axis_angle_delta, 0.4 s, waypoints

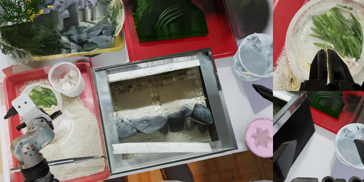R 237 -347 222, 70 40 -59, 46 -89 -6, 81. L 322 267 34, 54 21 -82, 36 -93 -1, 3. Camera 138 5 843, 21 -5 -98, -23 -97 0

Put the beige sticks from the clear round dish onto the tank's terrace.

left position: 1.2 0.1 4.0; rotation: 0.34 -0.36 -0.87 14.7; gripper: 0.0
